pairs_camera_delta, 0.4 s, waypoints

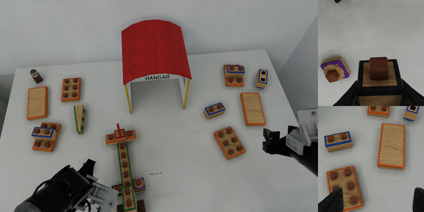R 300 67 621, -8 -26 96, 99 -10 5, 62. L -207 221 667, -18 32 93, -34 87 -36, 31. Camera 772, 0 -51 -86

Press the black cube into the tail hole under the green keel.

R: position x=+0 y=+3 z=+3 rotation rx=-0.4 ry=-0.3 rz=+0.5 grip=+1 | L: position x=+58 y=-38 z=+7 rotation rx=+6.6 ry=+9.6 rz=-9.8 grip=-31
